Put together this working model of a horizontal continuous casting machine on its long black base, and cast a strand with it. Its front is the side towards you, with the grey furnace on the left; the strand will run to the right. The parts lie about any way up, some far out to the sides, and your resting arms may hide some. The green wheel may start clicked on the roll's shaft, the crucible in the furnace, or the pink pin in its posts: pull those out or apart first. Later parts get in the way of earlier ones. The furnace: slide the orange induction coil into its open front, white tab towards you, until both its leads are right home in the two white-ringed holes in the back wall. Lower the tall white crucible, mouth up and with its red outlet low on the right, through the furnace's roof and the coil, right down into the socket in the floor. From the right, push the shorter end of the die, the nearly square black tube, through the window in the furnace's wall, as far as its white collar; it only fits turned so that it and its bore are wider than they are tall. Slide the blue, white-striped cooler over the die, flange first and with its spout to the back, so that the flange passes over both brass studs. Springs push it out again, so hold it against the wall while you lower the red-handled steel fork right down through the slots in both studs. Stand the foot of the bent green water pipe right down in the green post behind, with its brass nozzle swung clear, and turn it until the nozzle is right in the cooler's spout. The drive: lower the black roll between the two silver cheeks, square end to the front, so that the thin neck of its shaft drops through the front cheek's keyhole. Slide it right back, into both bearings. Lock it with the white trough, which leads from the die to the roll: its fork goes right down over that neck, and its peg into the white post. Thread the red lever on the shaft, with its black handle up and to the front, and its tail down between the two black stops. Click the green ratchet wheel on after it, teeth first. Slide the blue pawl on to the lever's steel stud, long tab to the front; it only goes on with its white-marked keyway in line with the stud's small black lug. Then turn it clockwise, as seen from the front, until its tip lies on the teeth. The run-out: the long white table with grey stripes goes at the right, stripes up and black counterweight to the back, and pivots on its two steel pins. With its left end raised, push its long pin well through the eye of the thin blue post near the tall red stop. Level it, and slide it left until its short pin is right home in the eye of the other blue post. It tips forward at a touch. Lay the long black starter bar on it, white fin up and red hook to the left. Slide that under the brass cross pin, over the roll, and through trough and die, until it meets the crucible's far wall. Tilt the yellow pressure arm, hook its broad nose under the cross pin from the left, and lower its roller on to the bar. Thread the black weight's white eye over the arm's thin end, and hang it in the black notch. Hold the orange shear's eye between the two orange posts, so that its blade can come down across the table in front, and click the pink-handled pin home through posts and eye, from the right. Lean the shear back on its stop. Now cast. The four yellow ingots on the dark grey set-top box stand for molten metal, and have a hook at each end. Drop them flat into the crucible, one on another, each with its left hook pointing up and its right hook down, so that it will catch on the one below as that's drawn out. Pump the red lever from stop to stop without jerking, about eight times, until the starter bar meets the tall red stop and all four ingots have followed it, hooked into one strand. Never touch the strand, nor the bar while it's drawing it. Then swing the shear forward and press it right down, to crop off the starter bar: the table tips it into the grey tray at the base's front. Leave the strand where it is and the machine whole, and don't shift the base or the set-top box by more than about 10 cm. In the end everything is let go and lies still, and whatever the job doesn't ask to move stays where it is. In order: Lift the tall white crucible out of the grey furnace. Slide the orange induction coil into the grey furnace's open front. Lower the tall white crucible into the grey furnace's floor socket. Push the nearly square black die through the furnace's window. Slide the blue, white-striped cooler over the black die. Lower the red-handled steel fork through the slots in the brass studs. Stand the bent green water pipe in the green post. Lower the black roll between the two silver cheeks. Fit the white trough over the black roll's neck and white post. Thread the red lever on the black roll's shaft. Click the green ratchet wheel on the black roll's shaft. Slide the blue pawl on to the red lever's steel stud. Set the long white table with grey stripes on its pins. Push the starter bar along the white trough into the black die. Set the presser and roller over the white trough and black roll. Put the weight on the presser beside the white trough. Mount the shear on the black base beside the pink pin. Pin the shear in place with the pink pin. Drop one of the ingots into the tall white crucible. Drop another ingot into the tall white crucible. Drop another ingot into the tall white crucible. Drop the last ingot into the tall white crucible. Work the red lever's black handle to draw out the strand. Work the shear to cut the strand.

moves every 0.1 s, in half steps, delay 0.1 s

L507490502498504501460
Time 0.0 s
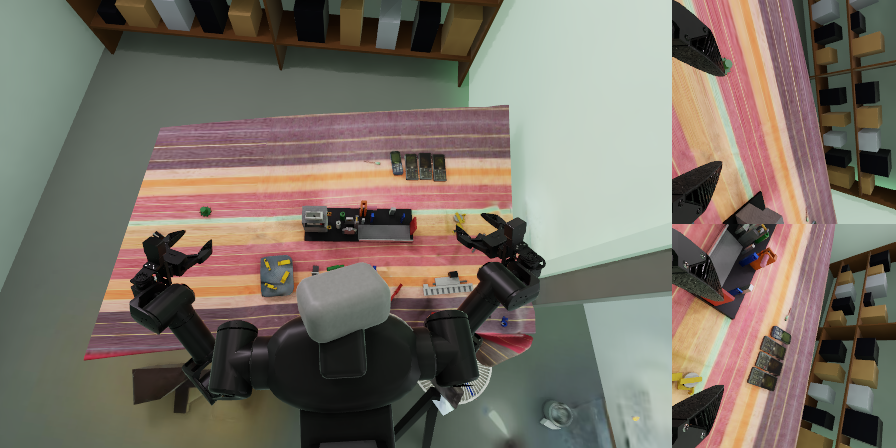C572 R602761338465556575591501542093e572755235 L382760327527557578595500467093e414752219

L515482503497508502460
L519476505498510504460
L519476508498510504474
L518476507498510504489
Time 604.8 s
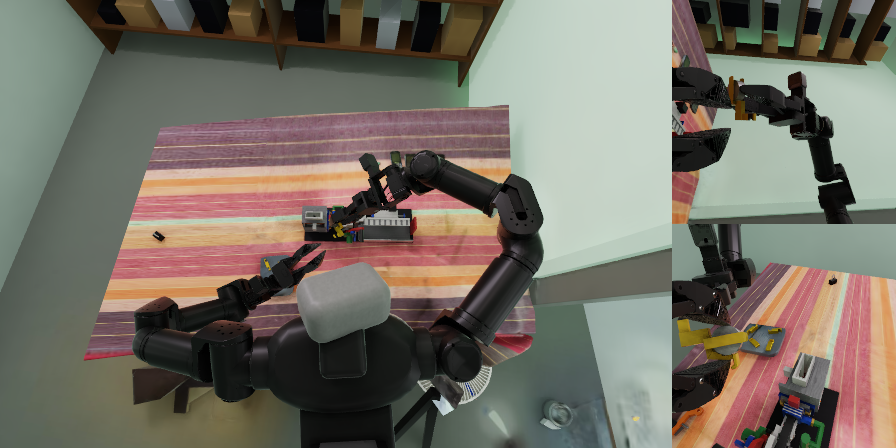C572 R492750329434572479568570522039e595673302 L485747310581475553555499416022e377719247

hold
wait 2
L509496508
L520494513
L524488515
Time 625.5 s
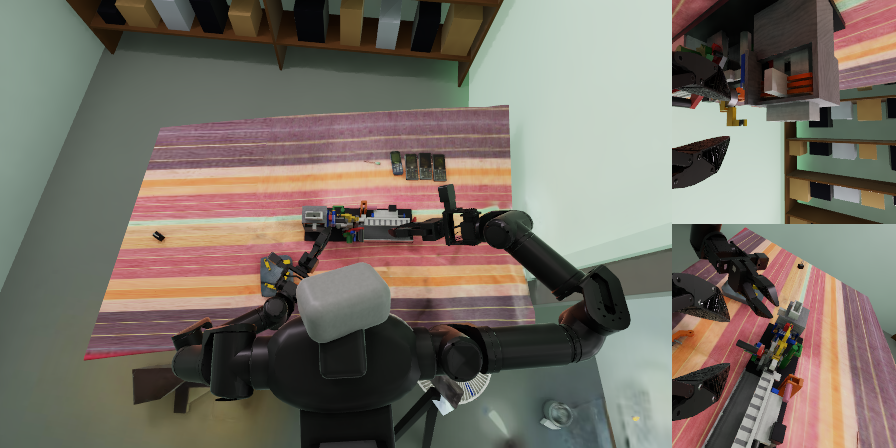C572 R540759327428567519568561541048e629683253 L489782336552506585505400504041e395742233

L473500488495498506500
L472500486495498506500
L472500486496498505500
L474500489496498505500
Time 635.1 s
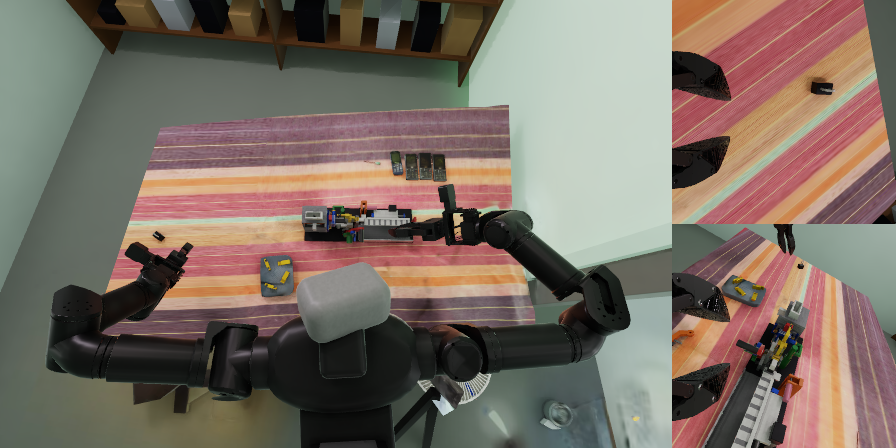C572 R540760327428567519568561541048e629683253 L354795319483586548560471574041e369664246

L472500516496498505500
L472498519498498507500
L472502513495498506500
L475502514496500505500
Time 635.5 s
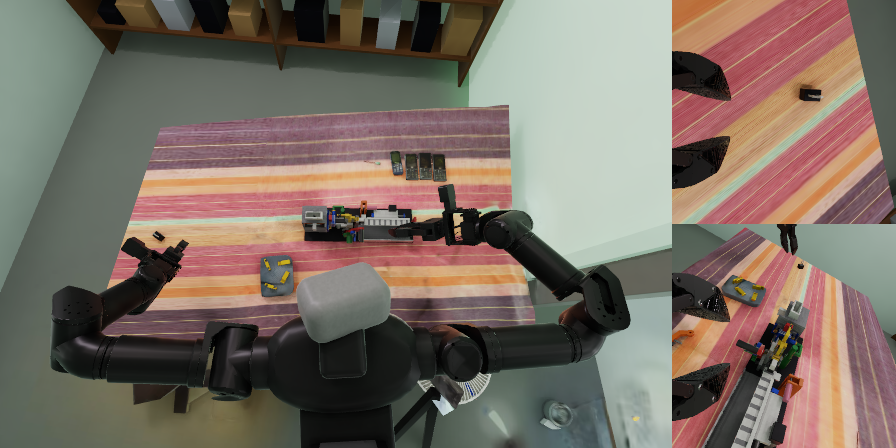C572 R540760327428567519568561541048e629683253 L348796321479587545560476576041e368667245

L474500515496500505500
L473502511496498505500
L471502515496498505500
L471502512495498506500
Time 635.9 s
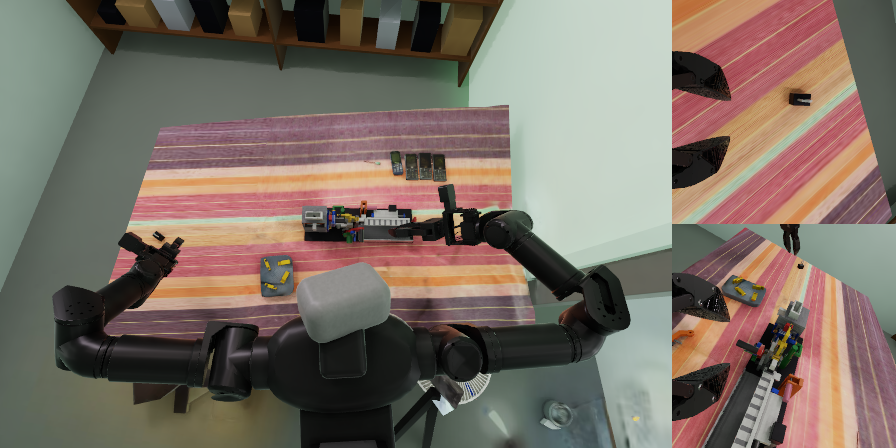C572 R540760327428567519568561541048e629683253 L343796323475587542560480577041e368670246

L471500515495498506500
L472502516496498505500
L472502516496498505500
L474502512496498505500
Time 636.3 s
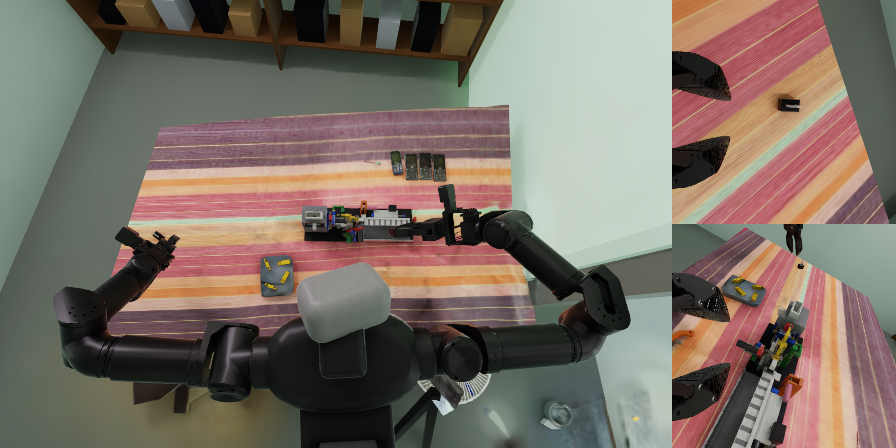C572 R540760327428567519568561541048e629683253 L337797325471588538560486579041e367674246

L477500513498500504500
L478500511498500504500
L477500510496498505500e497530490
L482500509e498528491
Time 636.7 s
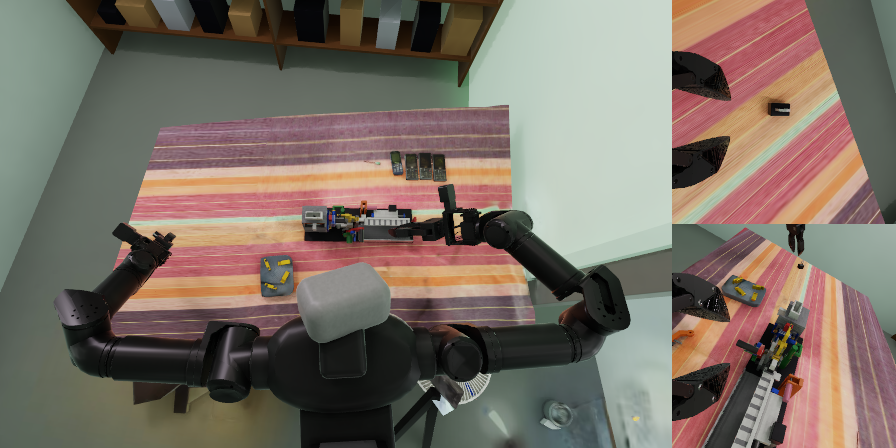C572 R540760327428567519568561541048e629683253 L333797327468588535560490579041e367678246

L484500509500498503500
L483500508
L488500507497500502500
L488500507
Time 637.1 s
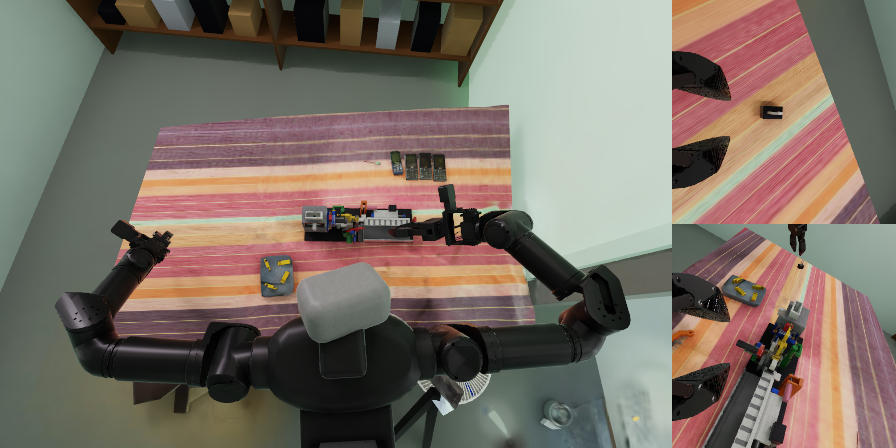C572 R540760327428567519568561541048e629683253 L330798329466588534560492580041e367681246

L489498508500500503500
L490500503
L490500503497498502500
L489500506
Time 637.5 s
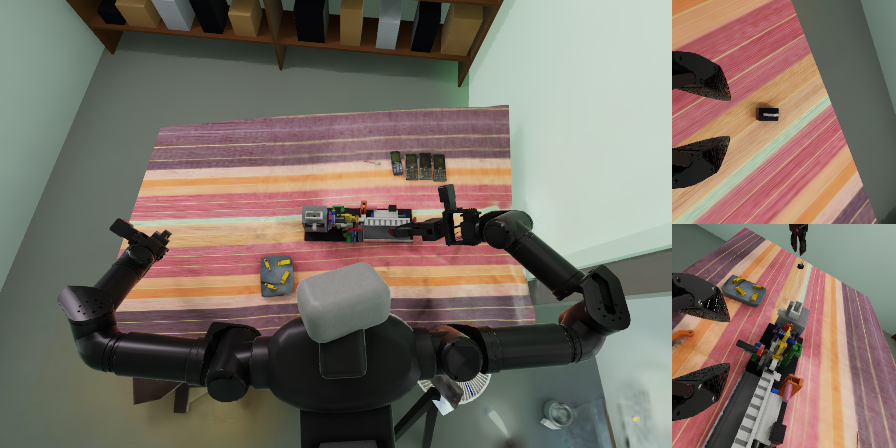C572 R540760327428567519568561541048e629683253 L328798329465588532559494580041e367680249

L489498508
L488500504500500503500
L488500504
L491500504498500504500
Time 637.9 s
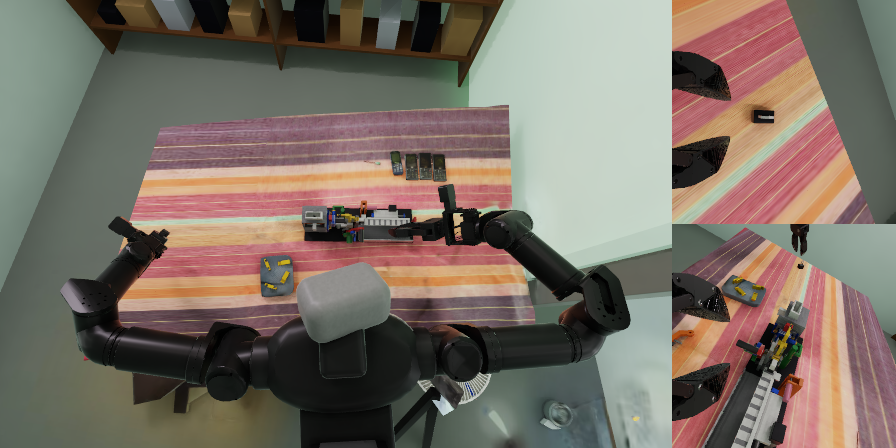C572 R540760327428567519568561541048e629683253 L326798330464588531559496581041e368680252

L489498506
L490498507
L494500505
L497500502
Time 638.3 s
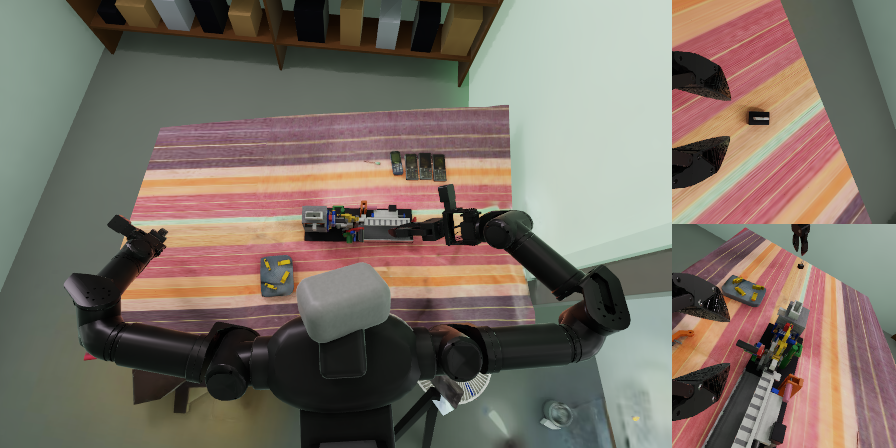C572 R540760327428567519568561541048e629683253 L324798331462587531559497581041e369679255

hold
hold
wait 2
L496510505498500501500
L490520507
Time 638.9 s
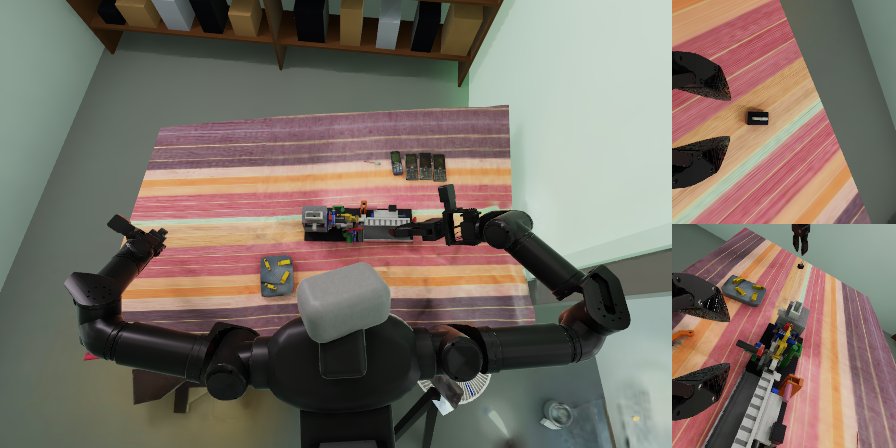C572 R540760327428567519568561541048e629683253 L324798331462587530559497581041e369680256

L487526510
L488526507498500504500
L488526507
L492520506
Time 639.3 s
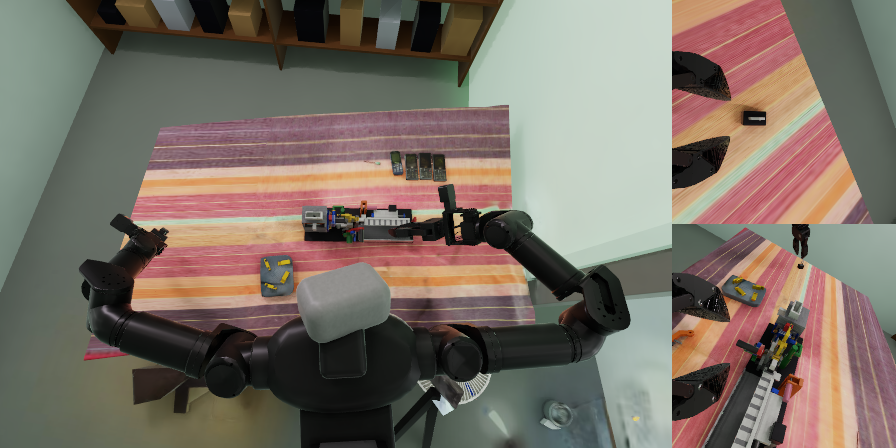C572 R540760327428567519568561541048e629683253 L322803333461587530559499581041e371682262

L489520506
L488522507498500501500
L488526507
L488526507498500504500
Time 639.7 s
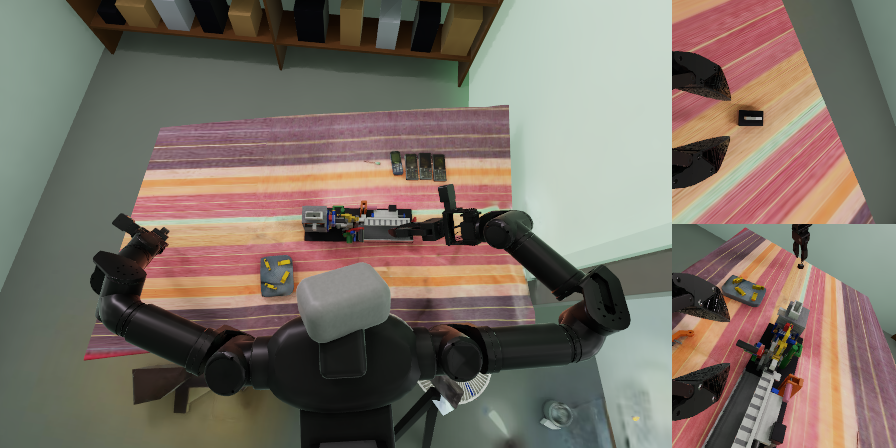C572 R540760327428567519568561541048e629683253 L320807335461587529559499581041e374685267

L488526507
L490520507e506530505
L489520506e505532504
L488522507
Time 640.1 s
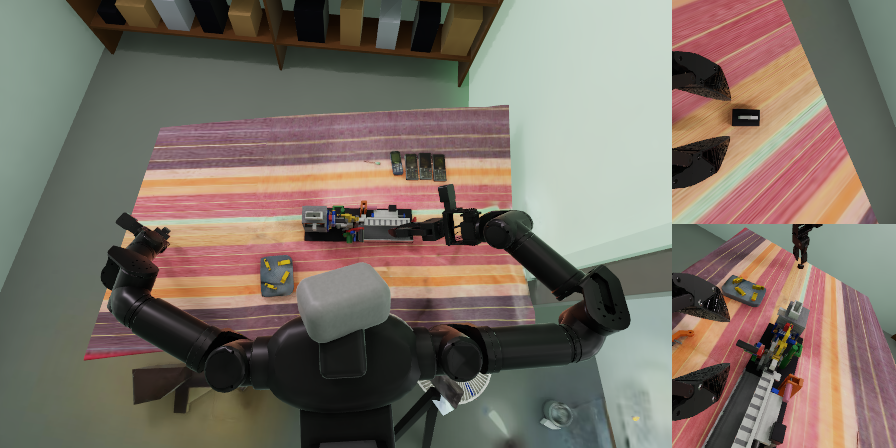C572 R540760327428567519568561541048e629683253 L318812336460587529559501581041e376691271

L488526507
L492518506
L492514503
L492514506
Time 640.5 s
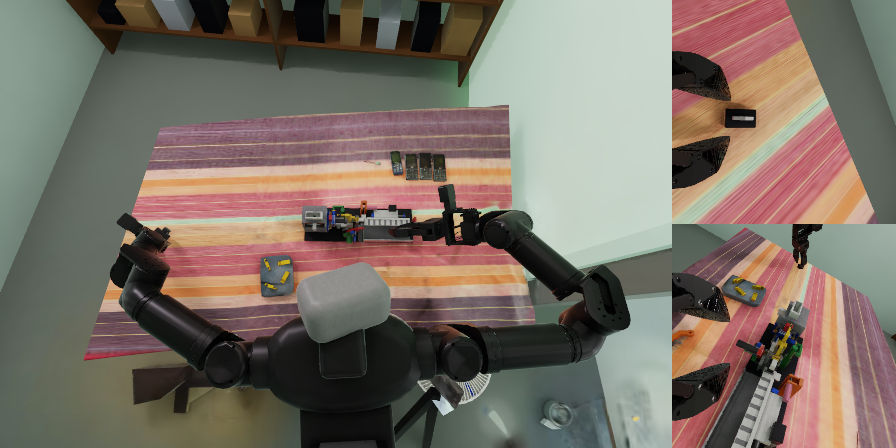C572 R540760327428567519568561541048e629683253 L316816338460587529559501581041e379697273

L492514503e508532497
L494512502e505530494
L496506501500498500460
L497502500500500500460
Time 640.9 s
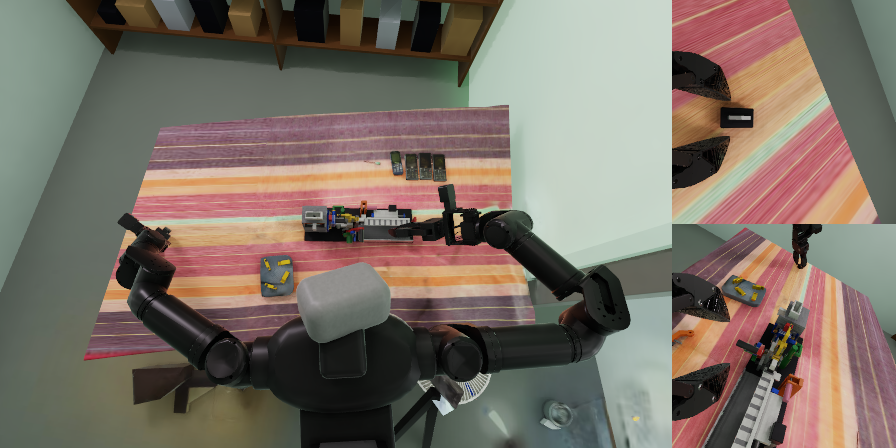C572 R540760327428567519568561541048e629683253 L315819338459587529559501581037e380701274

L498500501500502500467
L498500501500500500477
L499500498498500501476
L500500500498500501476
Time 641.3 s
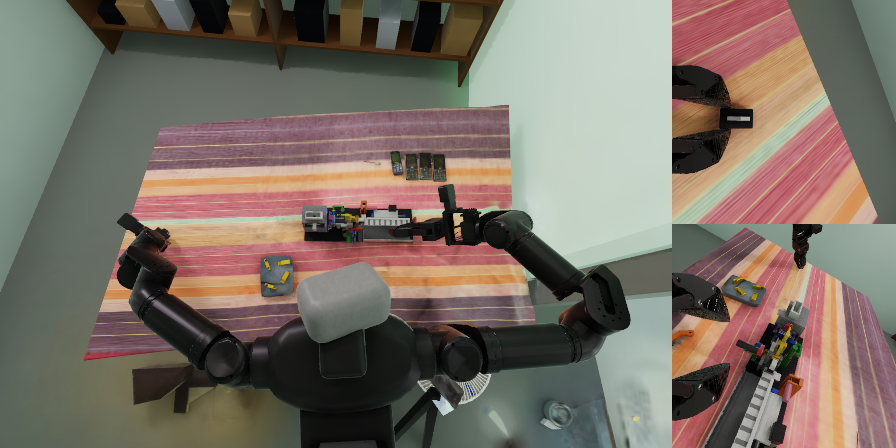C572 R540760327428567519568561541048e629683253 L315819339460587529559501581024e380702274

L500488500
L500476500
L496476501
L494474502
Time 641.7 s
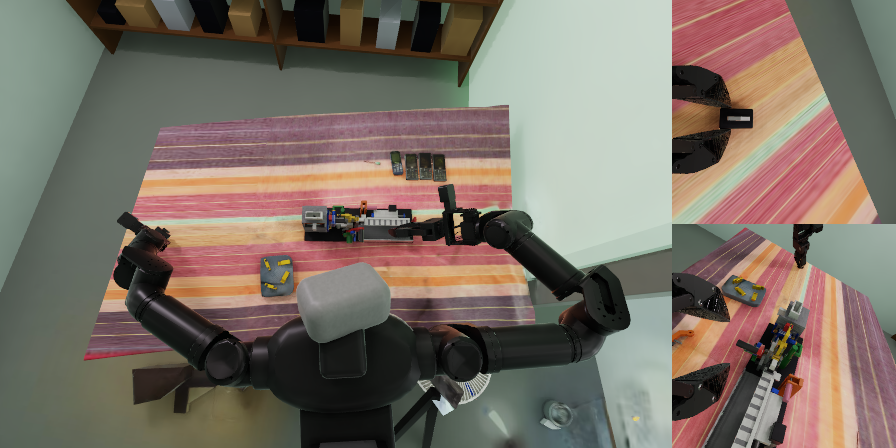C572 R540760327428567519568561541048e629683253 L315817338460587528559502581024e379699273

L497470500
L496466501
L497466502
L497478502
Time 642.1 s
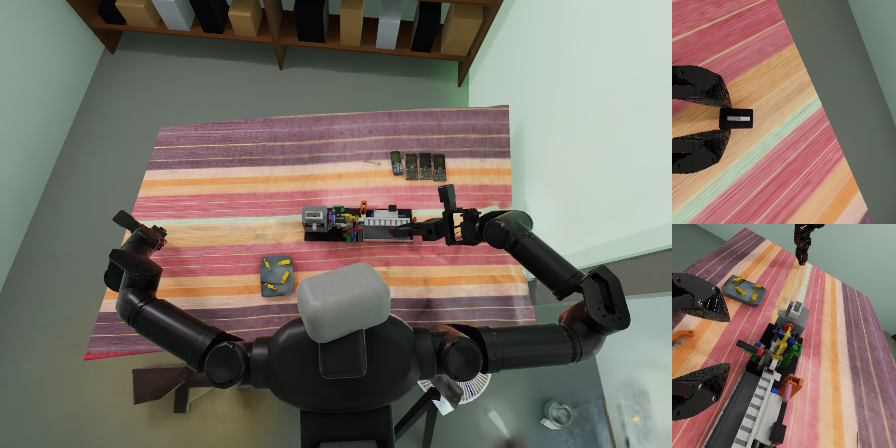C572 R540760327428567519568561541048e629683253 L315811338460587528559502581024e377695270

L497478502e488490481
L497474500e485486477
L498466504
L502466506
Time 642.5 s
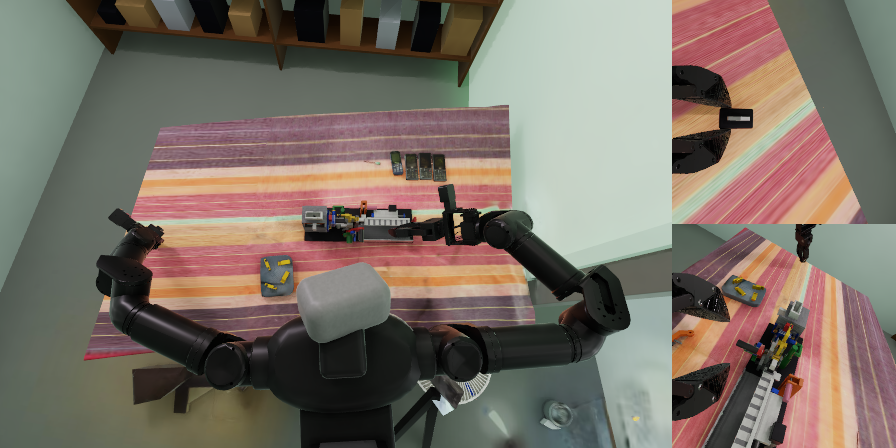C572 R540760327428567519568561541048e629683253 L315807338459587527559502581024e374692267

L501466504
L500474503
L497486502
L498496501
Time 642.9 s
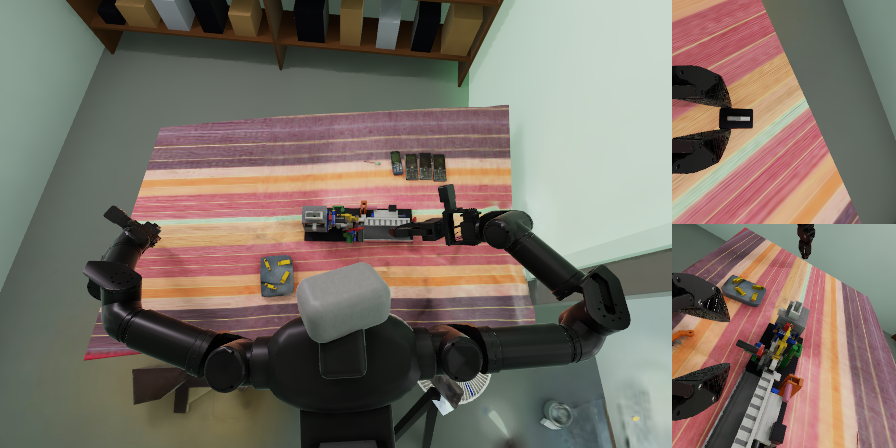C572 R540760327428567519568561541048e629683253 L315802338460587528559501581024e373689264

hold
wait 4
L509498498503502500490
L524496495503504498490
L530498490504504495490
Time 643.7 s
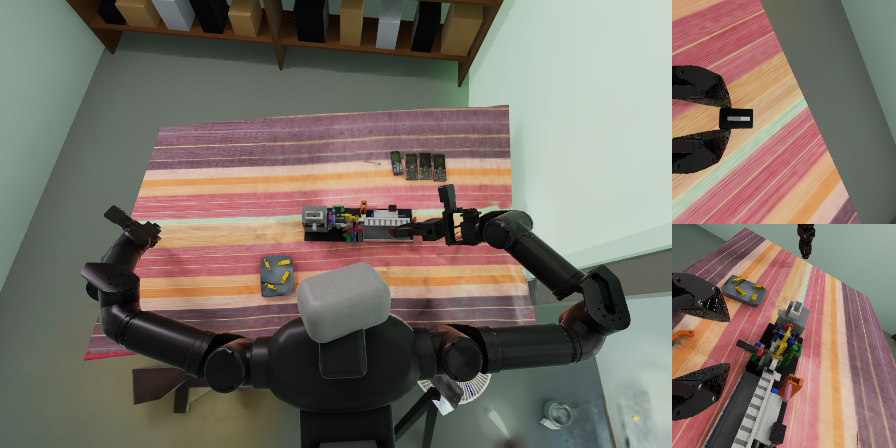C572 R540760327428567519568561541048e629683253 L316801338460587529560501580024e372688262

L530496493505504496490
L530496493503504498490
L532498493502506496490
L529498495503504498490
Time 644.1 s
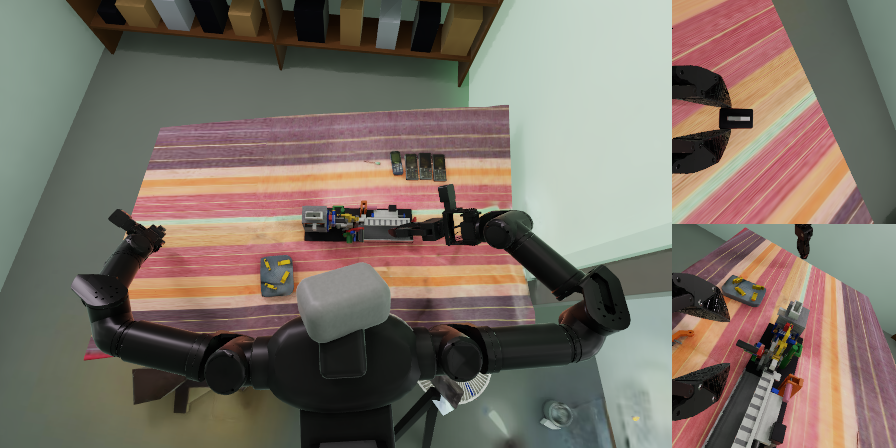C572 R540760327428567519568561541048e629683253 L322800337462587532563498578024e369687256

L527498492503504498490
L530498493505504496490
L530496493505504496490
L531496494504504495490
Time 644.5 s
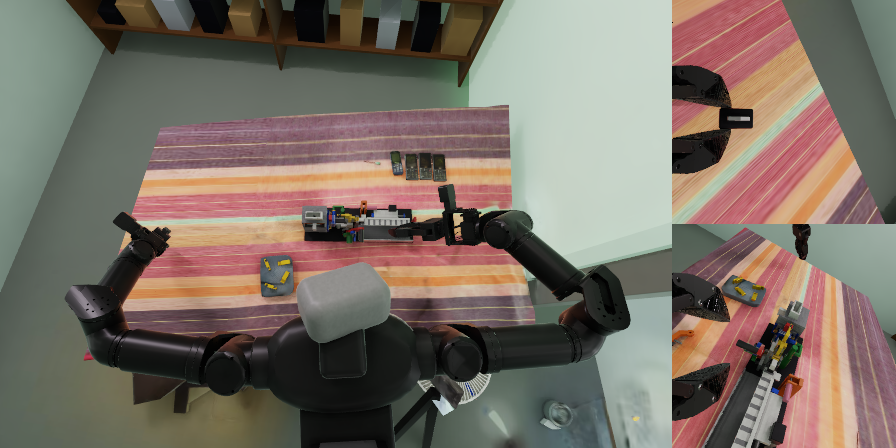C572 R540760327428567519568561541048e629683253 L327800335465587535565496576024e368687250

L532494496505504496490
L532494496503506498490
L532496496503506498490
L530494497505504496490
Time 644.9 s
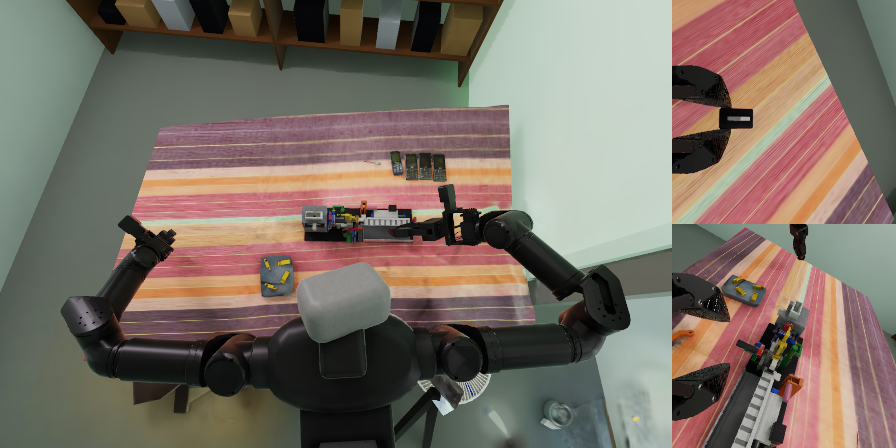C572 R540760327428567519568561541048e629683253 L333799333467587538568493573024e367688244

L532494496505504496490
L530494497505504496490
L530494497505504496490
L530494497505504496490
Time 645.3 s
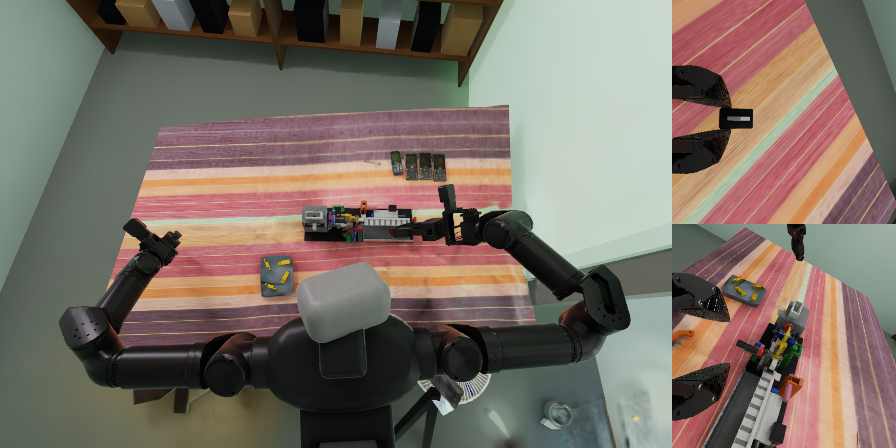C572 R540760327428567519568561541048e629683253 L339799332470586541570490571024e366689239

L532494496505504496490
L532492496503506498490
L530492497503506498490
L530494497505504496490
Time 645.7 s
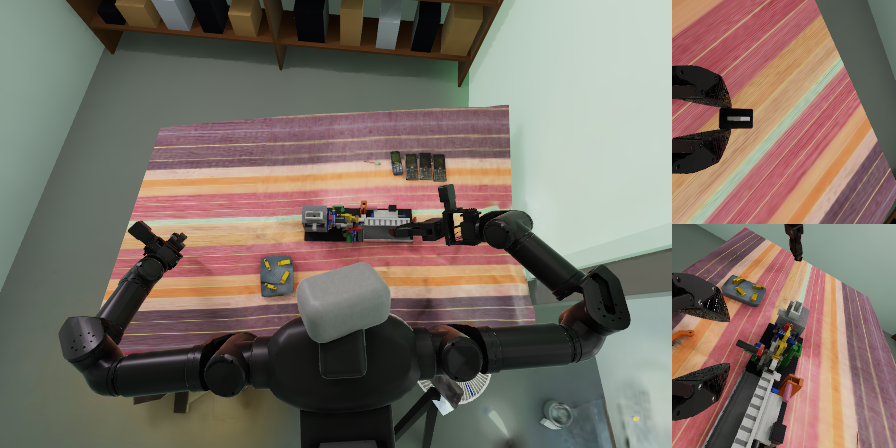C572 R540760327428567519568561541048e629683253 L345798330473586544572487568024e366690234

L529494495505504496490
L531494494503504498490
L532494496503506498490
L532494496505506496490
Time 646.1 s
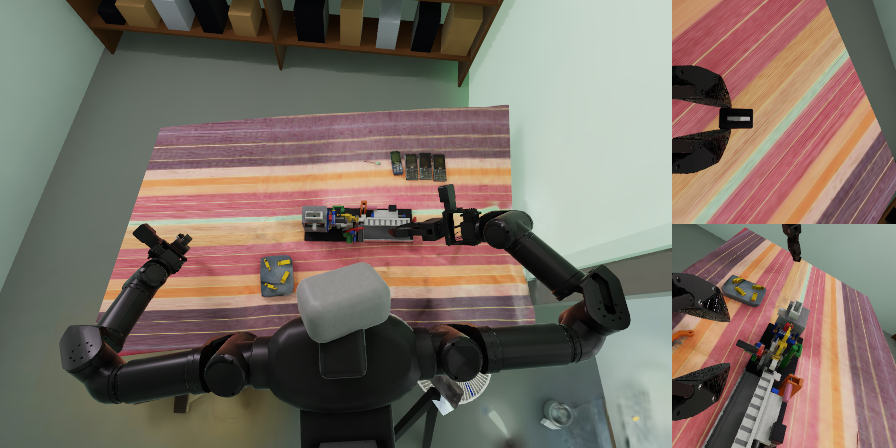C572 R540760327428567519568561541048e629683253 L350797329476585547574485566024e366692229

L531494494504504495490
L532496493502504496490
L531496494503506498490
L531496494503506498490
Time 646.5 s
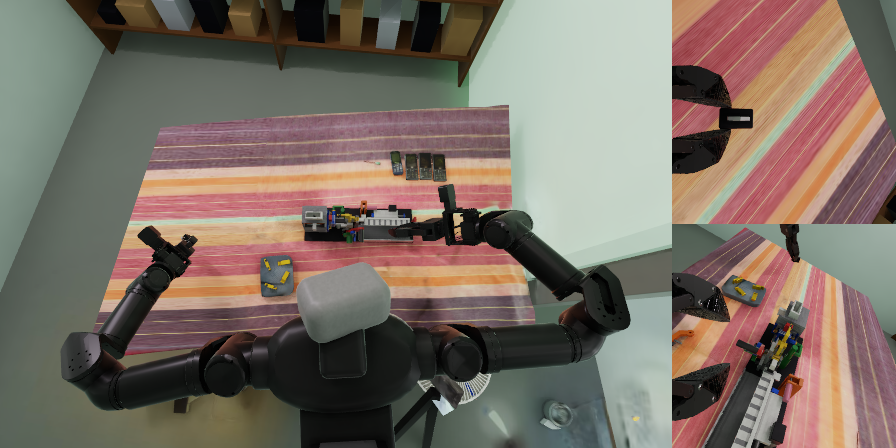C572 R540760327428567519568561541048e629683253 L356797328479585549576482563024e367693225

L531496494505504496490
L531494494505506496490
L531496494503506498490
L531494494503504498490
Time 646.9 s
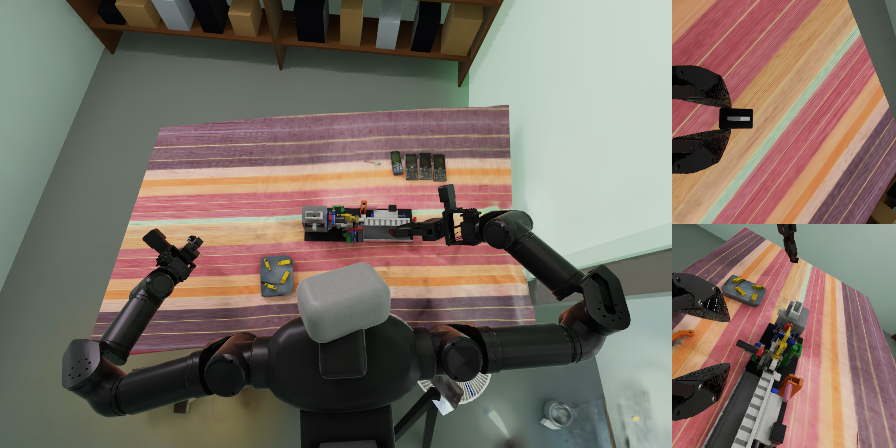C572 R540760327428567519568561541048e629683253 L362796327483584552578479559024e367694222

L532494496503504498490
L531496494503504498490
L531496494505506496490
L531496494504506495490
